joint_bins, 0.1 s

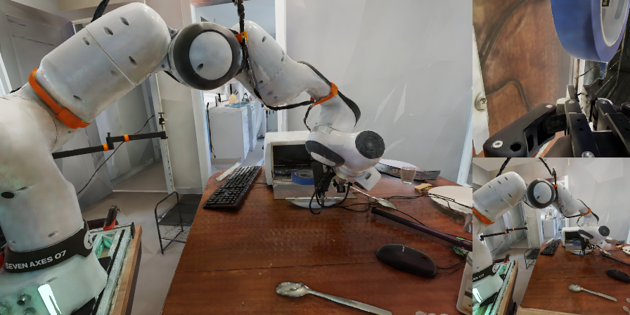R joints 2 57 6 -77 74 136 -31, 782 224 71, 30 76 -58, 21 54 82, 12. Camera 253 -460 407, 23 93 -28, 96 -26 -7

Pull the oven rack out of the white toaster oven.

126 123 128 123 128 127 127 105
